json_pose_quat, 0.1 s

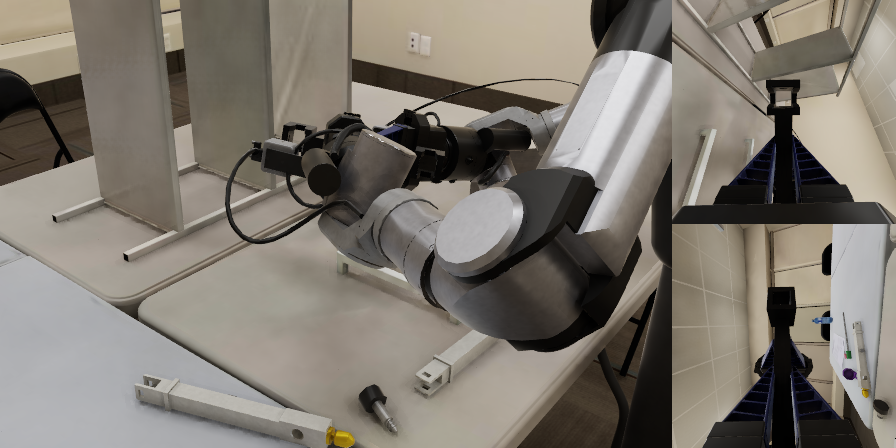R 424 128 247, 28 93 25, 0 26 -97, 22. L 453 148 253, 75 -63 -17, 1 -25 97, 23. Camera -206 912 640, 58 -68 -45, -76 -65 0
{"right": {"position": [0.424, 0.128, 0.247], "rotation": [0.786, -0.601, 0.113, -0.087], "gripper": 0.022}, "left": {"position": [0.453, 0.148, 0.253], "rotation": [0.555, 0.722, 0.255, 0.326], "gripper": 0.023}}

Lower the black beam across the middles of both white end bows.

{"right": {"gripper": 0.000}, "left": {"rotation": [0.554, 0.722, 0.255, 0.326], "gripper": 0.033}}
